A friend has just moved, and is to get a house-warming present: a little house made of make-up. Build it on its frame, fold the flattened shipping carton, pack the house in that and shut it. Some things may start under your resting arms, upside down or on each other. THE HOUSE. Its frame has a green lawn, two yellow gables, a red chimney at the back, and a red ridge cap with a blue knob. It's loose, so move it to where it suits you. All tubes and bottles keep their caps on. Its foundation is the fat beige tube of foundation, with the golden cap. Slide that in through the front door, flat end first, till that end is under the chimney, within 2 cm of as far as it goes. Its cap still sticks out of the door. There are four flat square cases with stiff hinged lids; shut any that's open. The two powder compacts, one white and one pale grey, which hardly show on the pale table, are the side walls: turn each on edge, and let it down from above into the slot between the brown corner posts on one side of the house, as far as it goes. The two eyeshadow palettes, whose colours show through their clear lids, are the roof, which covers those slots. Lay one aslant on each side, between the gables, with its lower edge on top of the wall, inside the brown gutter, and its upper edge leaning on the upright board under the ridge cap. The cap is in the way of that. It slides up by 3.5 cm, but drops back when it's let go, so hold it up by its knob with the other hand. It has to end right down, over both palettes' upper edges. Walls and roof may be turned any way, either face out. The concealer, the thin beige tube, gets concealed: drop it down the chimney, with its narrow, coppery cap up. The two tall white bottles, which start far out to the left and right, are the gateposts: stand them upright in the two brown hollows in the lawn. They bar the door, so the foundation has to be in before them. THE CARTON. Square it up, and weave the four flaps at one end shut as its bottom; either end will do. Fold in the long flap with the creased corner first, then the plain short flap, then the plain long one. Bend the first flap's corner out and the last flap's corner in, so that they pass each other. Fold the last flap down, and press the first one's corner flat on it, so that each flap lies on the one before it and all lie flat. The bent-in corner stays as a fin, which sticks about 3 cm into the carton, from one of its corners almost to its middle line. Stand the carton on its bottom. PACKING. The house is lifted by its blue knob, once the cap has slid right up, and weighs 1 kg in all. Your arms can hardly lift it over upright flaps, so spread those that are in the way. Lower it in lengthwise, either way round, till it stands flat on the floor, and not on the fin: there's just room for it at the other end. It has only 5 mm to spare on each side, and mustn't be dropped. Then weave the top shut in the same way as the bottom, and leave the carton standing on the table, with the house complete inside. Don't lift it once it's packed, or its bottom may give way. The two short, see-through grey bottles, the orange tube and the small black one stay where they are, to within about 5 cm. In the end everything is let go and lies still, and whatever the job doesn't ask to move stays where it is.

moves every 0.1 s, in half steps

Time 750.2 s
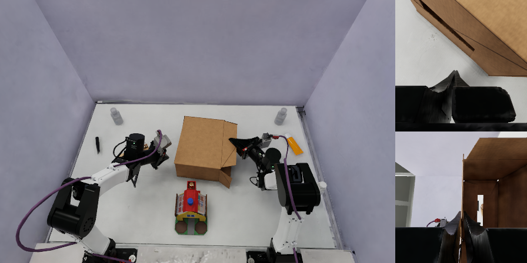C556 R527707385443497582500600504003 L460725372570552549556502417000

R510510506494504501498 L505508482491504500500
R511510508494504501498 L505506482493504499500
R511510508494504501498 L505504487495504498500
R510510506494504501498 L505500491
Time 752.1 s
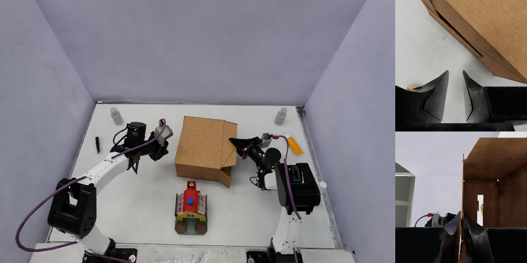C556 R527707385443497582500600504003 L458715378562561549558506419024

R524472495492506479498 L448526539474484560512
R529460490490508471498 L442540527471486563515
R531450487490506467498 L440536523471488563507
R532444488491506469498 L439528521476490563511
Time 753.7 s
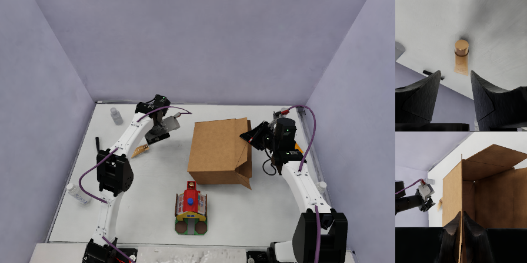C556 R535689379457544579566575494003 L435720392484596524544529415049

R519428493498516470498 L481540494494502519500
R520428490498518470498 L487548495495502516500
R519424488500518469498 L491544504500502513500
R519424488500518469498 L494532510502500513500
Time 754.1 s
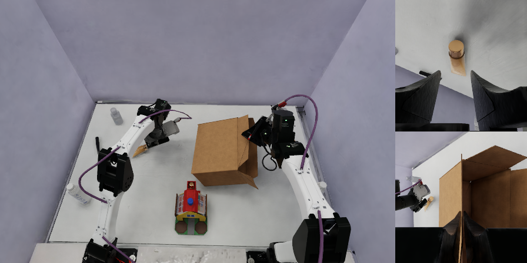C556 R536684378465553577578562492003 L433726390481596520542526413049

R519426488500518469498 L496520511503500510500
R515432490500520469498 L496512511503500510500
R513438494500520469498 L495512509503500510500
R508446498500520469498 L495512509503500510500
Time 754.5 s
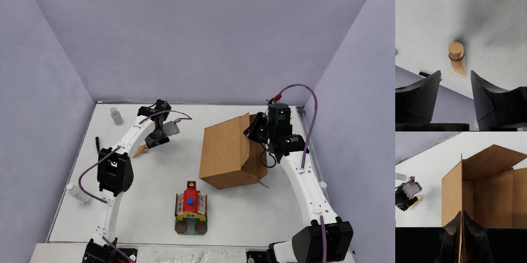C556 R536678376476560576589546492003 L434726390481596521542527413049

R507452501499520471498 L495512509503500510500
R504464503501522470498 L495512507501500511500
R500476504500522469498 L494512505501500511500
R484488508501524470498 L494512505501500511500
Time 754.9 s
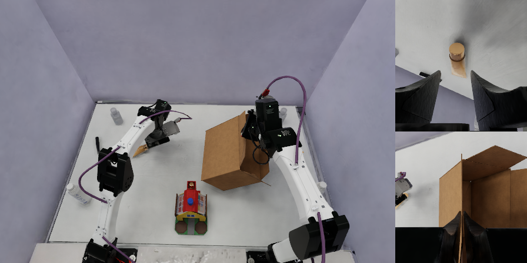C556 R533676376484565575594532492003 L434726391481596521542527414049

R471498514500524473498 L494512505501500511500
R466510517501524479498 L494512505501500511500
R464522518501526484498 L494512505501500511500
R462530519498526487498 L496512504500500509500
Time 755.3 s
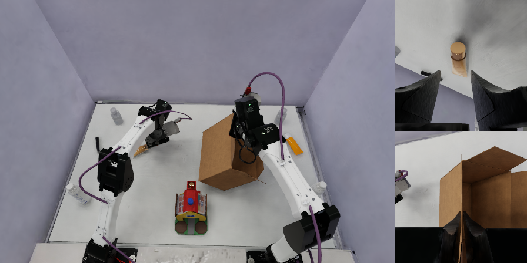C556 R523676377492564576598519494003 L433726391480595522542529414049

R457536521496526488498 L497514504499500507500
R453542521494526487498 L496514502
R455548518493526486498 L496508502
R461554512490526485498 L497506504
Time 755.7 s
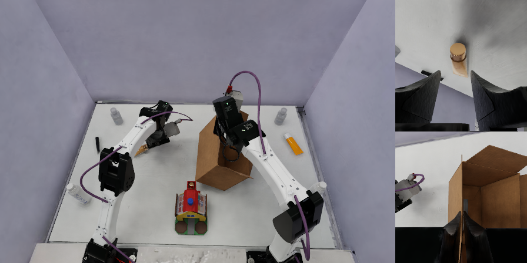C556 R510677381494563577599516495003 L433727391478595522541529414049

R470558508489526483498 L499506503
R497550504489528483498 L498506501
R510548502489530483498 L498506501
R520544499491532482498 L498506501
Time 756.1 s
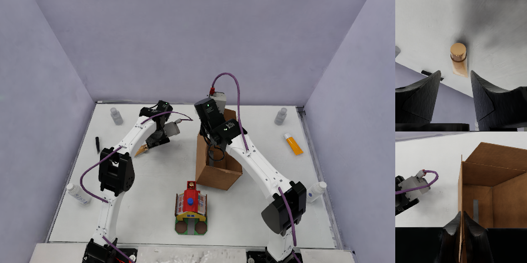C556 R500681383495564577599513496003 L433727391478595522541530414049

R520542499490532480498 L498506501
R522536496490530485498 L498506501
R521524494494528487498 L498506501
R515504495499528494498 L498506501
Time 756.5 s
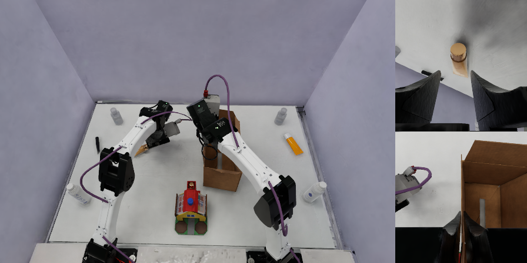C556 R499687384502567574600504493003 L433727391478595522541530414049

R512506496500526496498 L498506501
R508508498500526496498 L498506501
R505510497501524497498 L498506501
R504512498499524498498 L498506501
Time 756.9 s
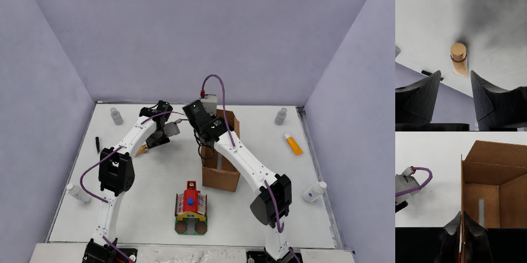C556 R498687384505567574600501492003 L433727391477595522541530414049

R502514499499522498498 L498506501
R504514500500522500498
R509514500501522502498
R511514499500522504498
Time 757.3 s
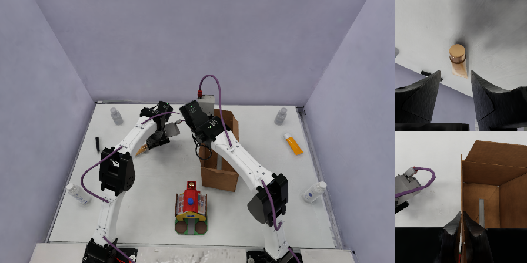C556 R497687384507567574600499491003 L433728391477595521541529413049

R512514501500522504498 L501496502
R512514501500522504498 L501496502
R512514501500522504498
R512514501500522504498
R512514501499520503498
R512514501499520503498
R512514501499520503498
R512514501500520504498
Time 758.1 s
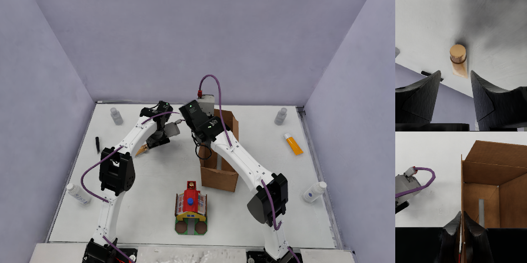C556 R497687384507567574600499491003 L433728391477595521541529414049

R512514501500520504498
R512514501500520504498
R512514501499520503498
R512514501499520503498
R512512501500520504540
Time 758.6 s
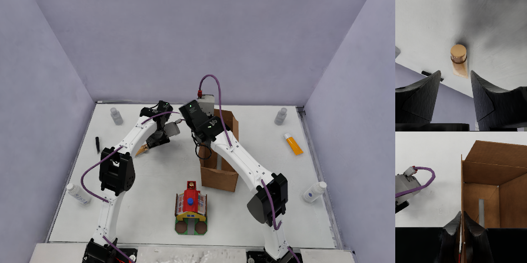C556 R497688384507567574600499491006 L433728392477595522541530414049

R513514500500520504540
R512510501502520504538
R510494502506520508507
R510484502509520509500
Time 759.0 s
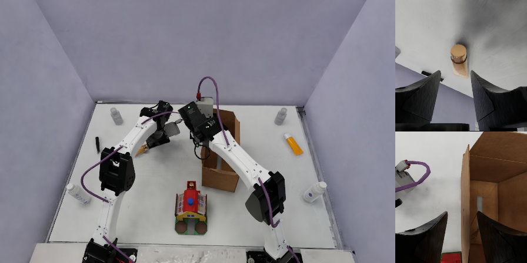C556 R497691383509570571600496491046 L433728392477595522541530414049

R509484505509520509500
R509484505509520509500
R509484505509520509500
R509482505510520511500
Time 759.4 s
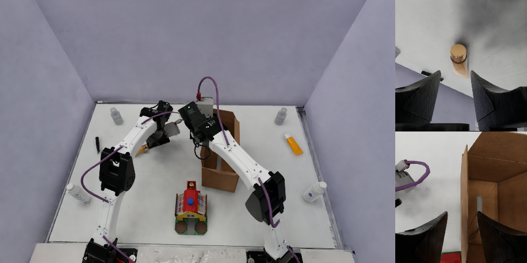C556 R497691383510570571599496491046 L433728391477595522541529414049

R509482505510520511500
R509482505509520509500
R509482505509520509500
R509482505509518509500
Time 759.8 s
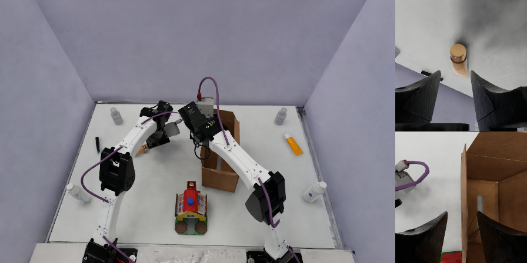C556 R497692383510570571599496490046 L433728391477595521541529414049

R507482505511518508500
R508482507511518508500
R508482507511518508500
R508482507511518508500
R508480507511518508500
R508480507511518508500
R505482506509516509500
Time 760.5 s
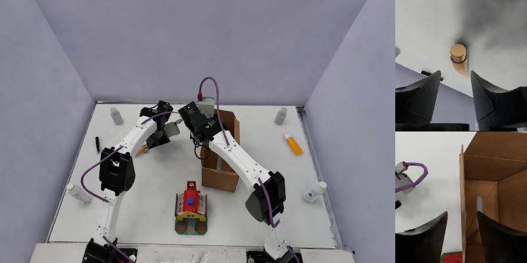C556 R498691383511570571599497488046 L433728391477595521541529414049

R504482504509514509500
R504484504508514507500
R504484504508512507500
R504484504508512507500
R503484505508512507500
R503484505508512507500
R504484504508512507500
R504484504508512507500
R503484505508512507500
R503484505508512507500
R504484504508512507500
R503482505508512507500
R503484505508512507500
R500462487508512507500 L493522504
R497440470508512507500 L486546507
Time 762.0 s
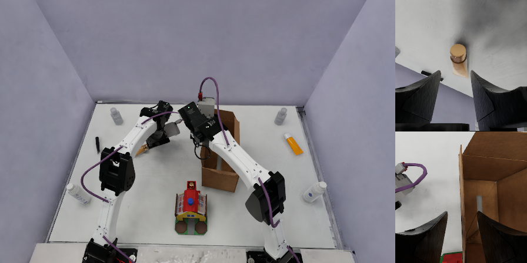C556 R498691382512570571599496487046 L433728391477595522541530414049

R494418452508512507500 L483558511500502500500
R489394443510512511500 L483564511
R498388436509512509500 L485554514
R510392435508514507500 L484548517
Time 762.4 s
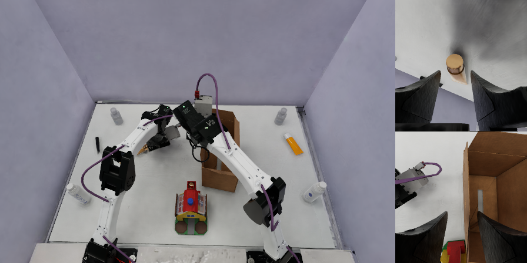C556 R494679375509569572599499488046 L433734392477595522539529413049

R518404437504516504500 L483546515
R551438455498520501500 L485538510
R580468472493524499500 L487530504
R607492482488526495500 L489524501
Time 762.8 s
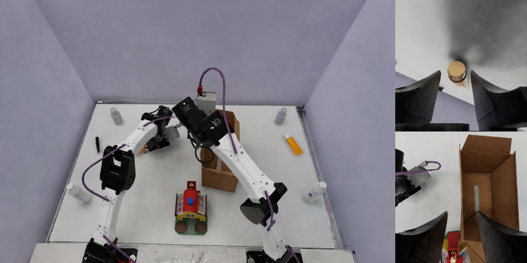C556 R498671370512570571599497486046 L432737394477595523539530413049

R593488490493524499500 L489520501
R594468487499522507505 L488520499
R590458480503518510505 L488520499
R598462478501518511500 L488520499
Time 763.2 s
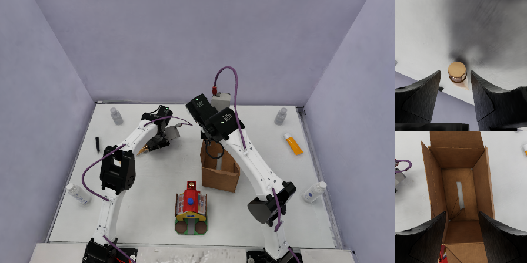C556 R512673369522573564597491477051 L432737394477595523539530413049

R602464481504518512500 L488520499
R599472484504518513500 L487520497
R592480483502516513500 L487520497
R588480483504514513505 L487520497
